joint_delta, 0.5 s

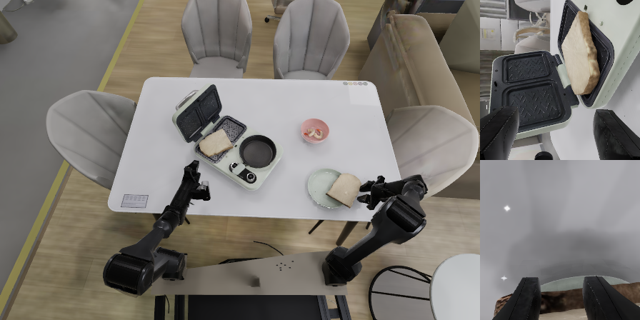R joints -46 106 -66 29 68 59, 278 -440 41, 17 42 -89, -88 47 6, 31. L joints -12 68 -17 0 -28 88, 316 223 168, 93 -20 -31, -31 6 -95, 54. Camera -102 28 1035, 47 3 -88, 3 -100 -2

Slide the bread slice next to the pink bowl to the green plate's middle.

R589446585535403548499 L506531499514496495501
